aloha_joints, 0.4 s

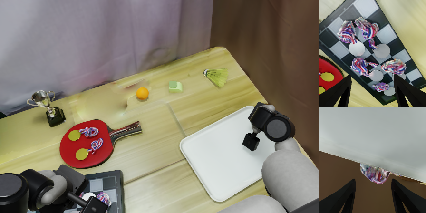R joints 37 27 32 -140 -98 -38 -94, 278 -457 39, 0 -69 -72, 93 26 -25, 47. L joints -79 82 -100 -131 -27 -3 -58, 255 201 155, 0 1 -100, -64 77 0, 57. Camera 19 72 825, 50 -22 -84, -40 -92 0
[-1.387, 1.424, -1.751, -2.288, -0.477, -0.051, -1.014, 0.63, 0.640, 0.469, 0.551, -2.436, -1.709, -0.656, -1.636, 0.52]

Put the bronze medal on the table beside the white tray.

[-1.387, 1.424, -1.751, -2.288, -0.477, -0.051, -1.014, 0.64, 0.717, 0.376, 0.659, -2.539, -1.638, -0.647, -1.509, 0.53]
